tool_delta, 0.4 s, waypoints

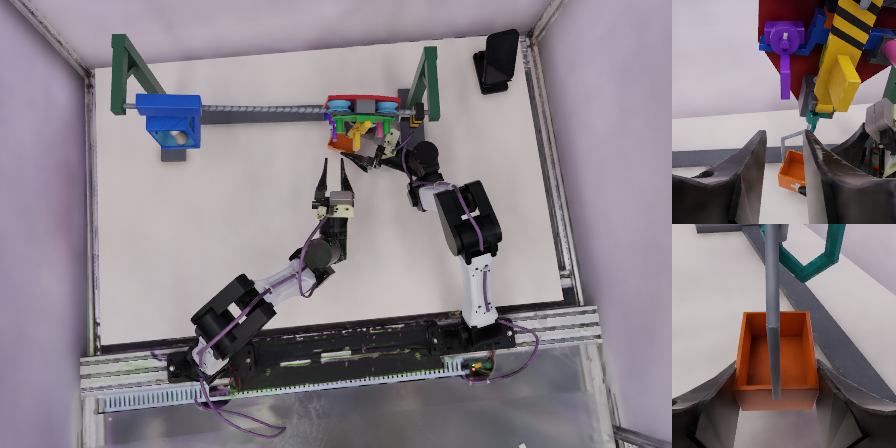R 42 1315 448, -94 -3 35, 35 -10 93, 52. L 4 1146 345, 1 -27 96, 100 2 -1, 26. Camera 1391, 1 98 19, 100 -1 0

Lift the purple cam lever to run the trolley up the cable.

R501500501500499501459 L512501504502503497499
